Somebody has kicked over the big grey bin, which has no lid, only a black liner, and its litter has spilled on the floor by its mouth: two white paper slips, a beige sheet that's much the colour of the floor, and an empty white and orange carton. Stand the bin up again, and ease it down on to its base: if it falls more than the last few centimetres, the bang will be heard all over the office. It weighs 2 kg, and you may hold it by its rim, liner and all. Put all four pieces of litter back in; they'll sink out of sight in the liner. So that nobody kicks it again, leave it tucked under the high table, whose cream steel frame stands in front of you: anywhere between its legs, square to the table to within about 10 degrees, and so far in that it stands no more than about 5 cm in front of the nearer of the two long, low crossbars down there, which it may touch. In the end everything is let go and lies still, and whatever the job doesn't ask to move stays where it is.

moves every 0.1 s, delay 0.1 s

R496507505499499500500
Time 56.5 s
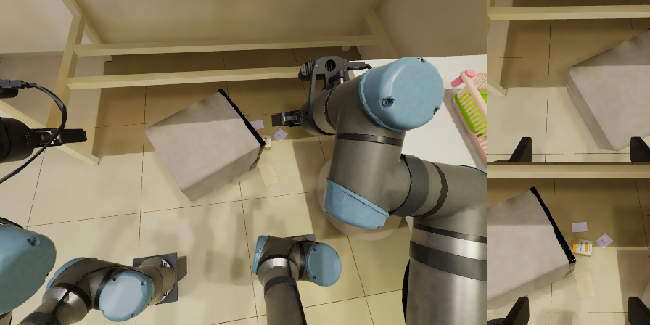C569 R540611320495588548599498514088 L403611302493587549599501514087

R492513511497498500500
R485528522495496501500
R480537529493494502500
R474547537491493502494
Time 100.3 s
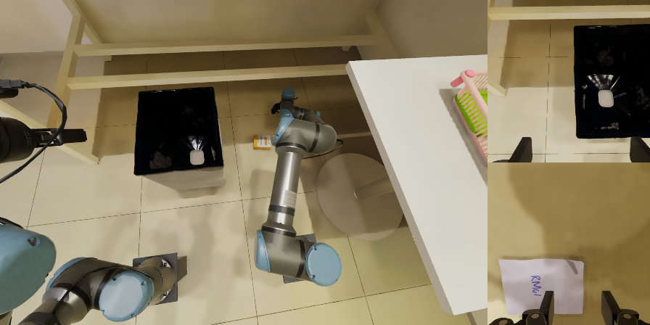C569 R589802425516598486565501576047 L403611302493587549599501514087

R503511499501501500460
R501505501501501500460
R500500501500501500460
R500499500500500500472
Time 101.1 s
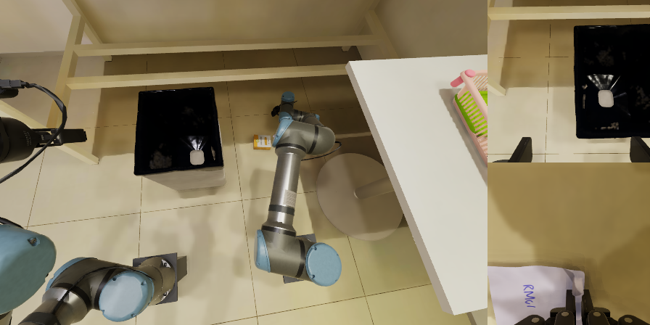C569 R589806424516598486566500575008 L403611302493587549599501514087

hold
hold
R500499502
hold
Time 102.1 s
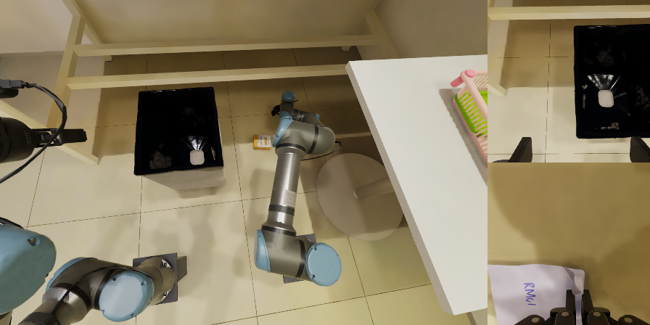C569 R589806424516598486566500575008 L403611302493587549599501514087

R499459500
R499444502
R488432499500501497492
R478431496500502495492
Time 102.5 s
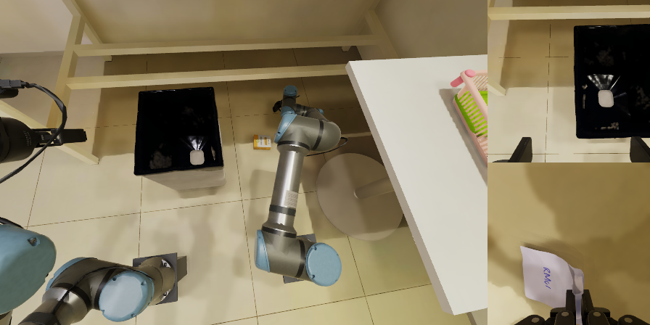C569 R589791424516598486566500575008 L403611302493587549599501514087

R463432492500504492492
R456434490500506490492
R449435489499506489492
R449436489499506488492
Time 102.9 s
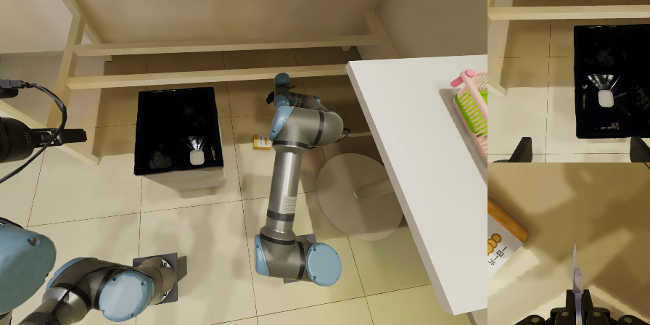C569 R575767420525596484570494572008 L403611302493587549599501514087

R449436489499506488492
R449437488500506488492
R448436488500506489492
R448436488500506489492
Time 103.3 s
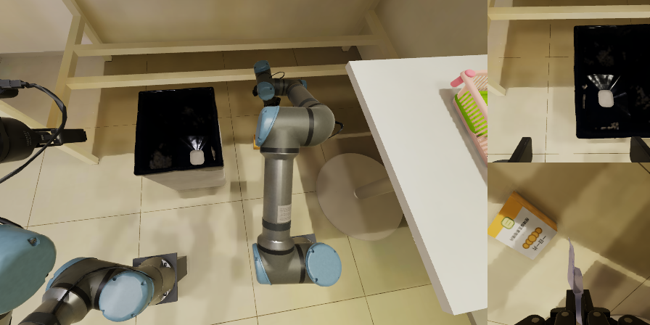C569 R557745415538590480573484566008 L403611302493587549599501514087

R448437486501505490492
R448438484502505491492
R448439482503504493492
R447439481503504493492
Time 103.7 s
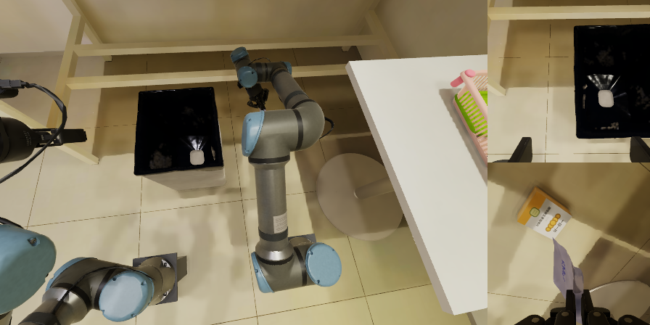C569 R538723409547585478575474561008 L403611302493587549599501514087

R447440478504503494492
R447440476505503495492
R448442474506502497492
R447443473507502498492
